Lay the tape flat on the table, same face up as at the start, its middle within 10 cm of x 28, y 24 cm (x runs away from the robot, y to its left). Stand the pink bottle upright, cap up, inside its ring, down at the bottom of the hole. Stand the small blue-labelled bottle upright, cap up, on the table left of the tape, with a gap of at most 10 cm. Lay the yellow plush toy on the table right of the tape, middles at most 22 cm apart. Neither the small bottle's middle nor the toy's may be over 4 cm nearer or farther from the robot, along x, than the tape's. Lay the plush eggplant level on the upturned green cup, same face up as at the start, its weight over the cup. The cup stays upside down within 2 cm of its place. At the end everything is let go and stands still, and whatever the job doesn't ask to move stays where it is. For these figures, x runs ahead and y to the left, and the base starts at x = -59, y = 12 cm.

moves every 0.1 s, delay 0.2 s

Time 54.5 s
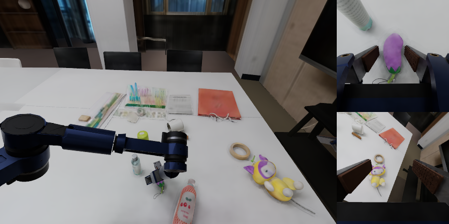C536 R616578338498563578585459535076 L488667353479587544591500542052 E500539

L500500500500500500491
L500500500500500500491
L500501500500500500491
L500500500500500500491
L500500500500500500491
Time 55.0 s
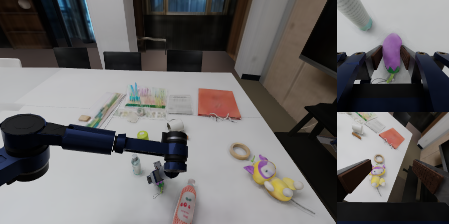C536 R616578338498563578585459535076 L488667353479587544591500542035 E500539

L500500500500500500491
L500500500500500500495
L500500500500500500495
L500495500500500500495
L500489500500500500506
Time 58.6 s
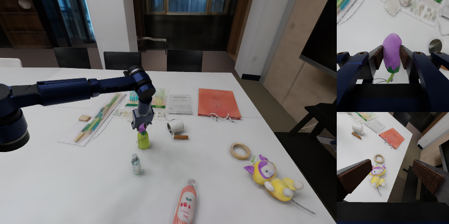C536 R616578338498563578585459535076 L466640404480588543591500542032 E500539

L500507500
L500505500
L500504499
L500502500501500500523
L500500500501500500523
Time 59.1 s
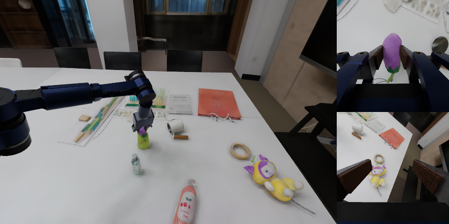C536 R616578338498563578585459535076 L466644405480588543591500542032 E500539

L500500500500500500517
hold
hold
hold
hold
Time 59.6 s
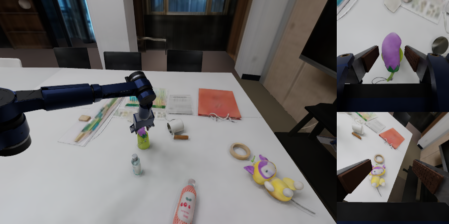C536 R616578338498563578585459535076 L466644405480588544591500542053 E500539

L502495497
L502490495
L502488496
L502488497
L501487498500500500523
L500486499500500500523
L500485500500500500516
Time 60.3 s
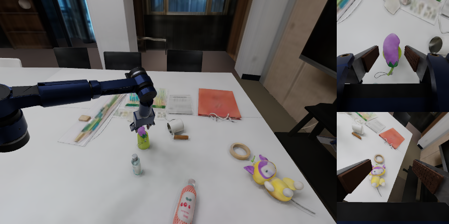C536 R616578338498563578585459535076 L467640403480588544591500542056 E500539

L501487500
L500494500
hold
hold
hold
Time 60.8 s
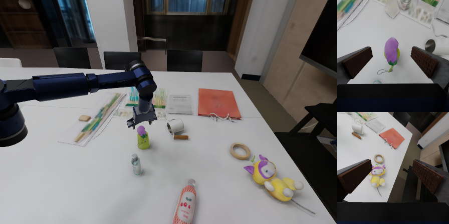C536 R616578338498563578585459535076 L467634403480588544591500542075 E500539

L496497502
L483491506
L466483510498499500500
L451476512
L442470511498499499500
L435467507497499499500
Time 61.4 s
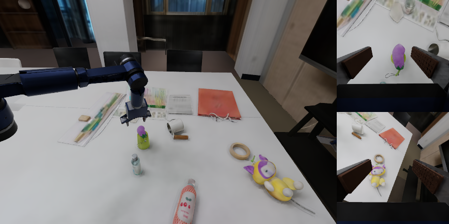C536 R616578338498563578585459535076 L457629405480588542591501542075 E500539

L433467502497499499500
L436468497497499498500
L442471493497499498500
L451477490498500498500
L464483490
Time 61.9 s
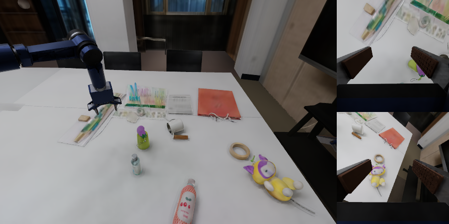C536 R616578338498563578585459535076 L425613404482591537591501542075 E500539

L478490494499500499500
L492496498
hold
hold
hold
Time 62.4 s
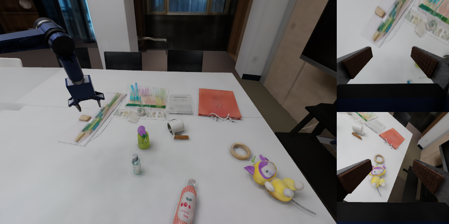C536 R616578338498563578585459535076 L412607400484592535591500542075 E500539

hold
R501501500499500500500
R505503499498501502500
R511506498496503503500
R516509498494505505500
R519511498492505506500
R521512498489507508500
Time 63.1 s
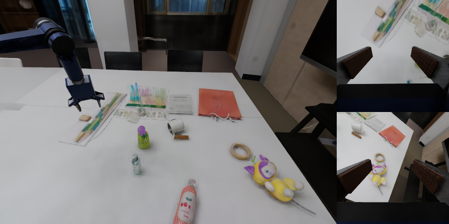C536 R619580338498566575587464533076 L412607400484592535591500542075 E500539

R522513498487509508500
R521514500486509509500
R520515502485511510500
R518518503483514511500
R513521506482515511500
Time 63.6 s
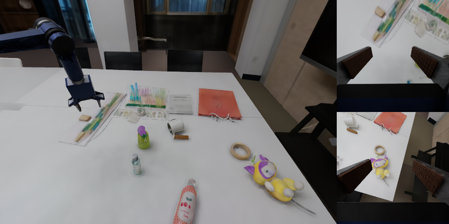C536 R630586338497580560596486524076 L412607400484592535591500542075 E500539

R509526509480516511500
R505531510480518511500
R501538510479520510500
R498544510479521509500
R495549508480521509500
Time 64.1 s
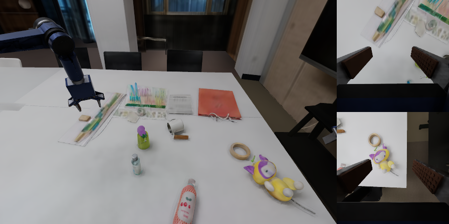C536 R636598343494595531599510491076 L412607400484592535591500541075 E500539

R492554504480522508500
R491557500481522506500
R490557497482520504500
R490554493484518503500
R490549491486516503500
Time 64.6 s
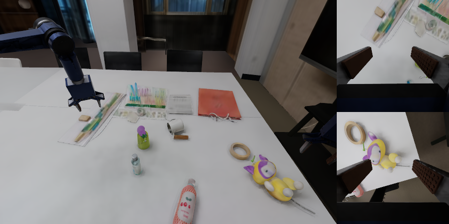C536 R633624346487599500584511448076 L412607400484592535591500542075 E500539

R492541490488514502500
R493531492491510501500
R495519495495505500500
R497508497
R498503499
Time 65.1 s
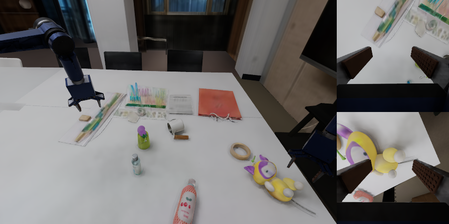C536 R630644342482597484569501427076 L412607400484592535591500542075 E500539

hold
hold
hold
hold
hold
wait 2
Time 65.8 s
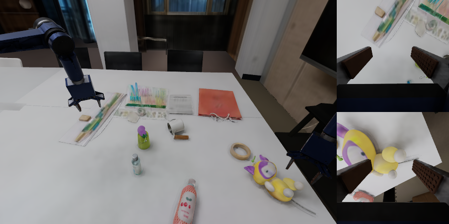C536 R629645342482597483568500427076 L412607400484592535591500542075 E500539

R503504501
R506508501500501501500
R505511500
R503512499
R500512498
R499511498
R498510498
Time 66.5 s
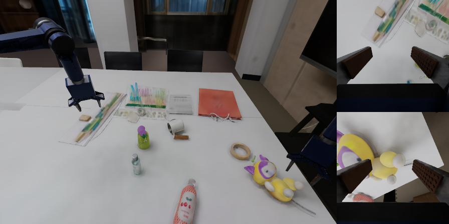C536 R631650342481597483567500426076 L412607400484592535591500542075 E500539

R498509498
R498509498
R499508498
R499507498
R499506499
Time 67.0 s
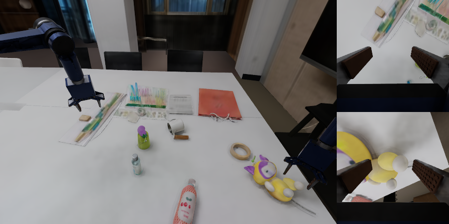C536 R630655341481597483567500426076 L412607400484592535591500542075 E500539

R499506499
R499505499
R499505499
R499504499
R499504499
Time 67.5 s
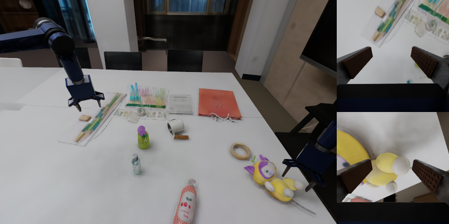C536 R630657341481597483567500426076 L412607400484592535591500542075 E500539

R499504499
R499503499
hold
R500502500
R500503500
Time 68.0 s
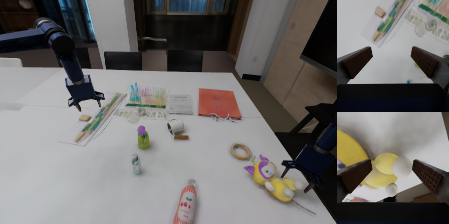C536 R629659341481597483567500426076 L412607400484592535591500542075 E500539

R499503499
R499502500
R500502500
R500503499
R500503499
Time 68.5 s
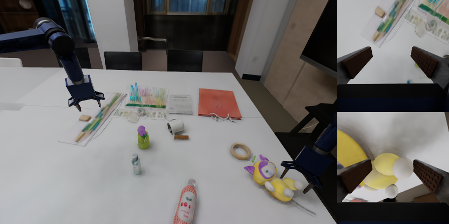C536 R629660341481597483567500426076 L412607400484592535591500542075 E500539

R499503499
R499503499
R500502500
R500501500
hold
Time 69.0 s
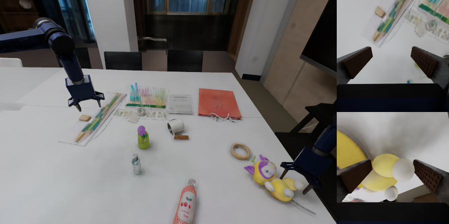C536 R629661340481597483567500426076 L412607400484592535591500542075 E500539

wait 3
R500501500500500500492
R500501500500500500492
R500500500500500500484
R500500500500500500484
R500500500500500500484
R500500500500500500484
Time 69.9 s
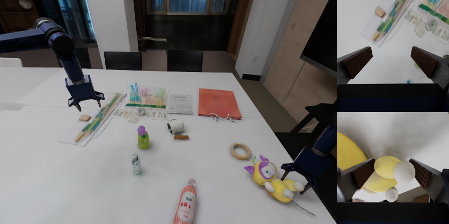C536 R629662340481597483567500426063 L412607400484592535591500542075 E500539

R500500500500500500484
R500501500500500500492
R500501500500500500492
R500494500500500500492
R500488500
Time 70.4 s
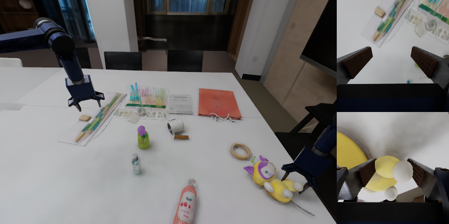C536 R629662340481597483567500426058 L412607400484592535591500542075 E500539

R500486501
R500486501
R500486501
R500486500
R500488500
